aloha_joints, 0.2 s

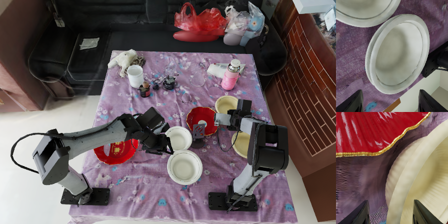R joints -7 99 47 -2 -4 -96, 400 -350 35, 59 0 -81, 81 0 59, 42. L joints -52 92 67 -41 28 -45, 164 -23 140, -14 -57 -81, -18 -79 59, 55. Camera -155 -43 948, 54 2 -84, 4 -100 0
[-0.904, 1.599, 1.162, -0.722, 0.486, -0.778, 0.56, -0.129, 1.735, 0.821, -0.034, -0.072, -1.673, 0.43]

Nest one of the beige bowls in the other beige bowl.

[-0.904, 1.599, 1.162, -0.722, 0.486, -0.778, 0.57, -0.129, 1.735, 0.821, -0.034, -0.072, -1.673, 0.07]
